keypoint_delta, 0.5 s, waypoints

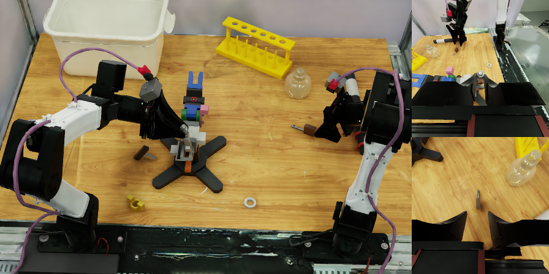R 311 1141 1002, -74 50 45, 53 1 85, 51. L -58 999 866, 98 13 -12, -12 -1 -99, 16. Camera 1199, 0 77 64, 100 0 0

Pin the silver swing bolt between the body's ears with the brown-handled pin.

R500500500509500515491500485 L500498501502502519498501486
